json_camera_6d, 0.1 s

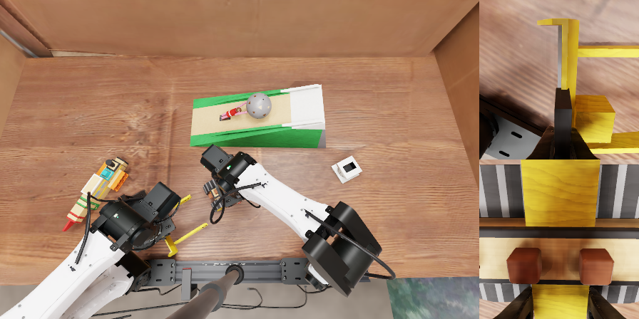R -9 102 786, -2 31 95, 89 -43 16, 32. L -215 187 715, -5 28 96, 84 -51 19, 8. Camera 850, 0 -33 -95
{"right": {"position": [-0.009, 0.102, 0.786], "rotation": [-0.454, -0.850, 0.267, 0.891, -0.426, 0.158], "gripper": 0.032}, "left": {"position": [-0.215, 0.187, 0.715], "rotation": [-0.542, -0.814, 0.207, 0.839, -0.510, 0.192], "gripper": 0.008}}

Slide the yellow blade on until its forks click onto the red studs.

{"right": {"position": [-0.009, 0.102, 0.786], "rotation": [-0.454, -0.850, 0.267, 0.891, -0.426, 0.158], "gripper": 0.045}, "left": {"position": [-0.215, 0.187, 0.715], "rotation": [-0.541, -0.815, 0.208, 0.840, -0.508, 0.191], "gripper": 0.000}}
